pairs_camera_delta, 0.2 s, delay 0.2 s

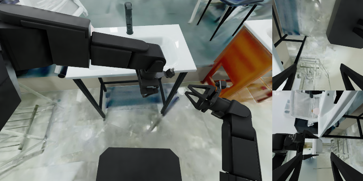R 215 1 488, -78 -49 39, 14 48 87, 53. L 29 -14 522, -17 52 84, 18 85 -50, 84. Base. Camera 513, 0 -50 -87

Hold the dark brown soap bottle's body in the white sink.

R: position x=+0 y=+0 z=+0 rotation rx=+0.1 ry=-0.1 rz=+0.1 grip=-1 | L: position x=+0 y=+0 z=+0 grip=+1 | base forward=+20 left=+2 turn_left=-0.4
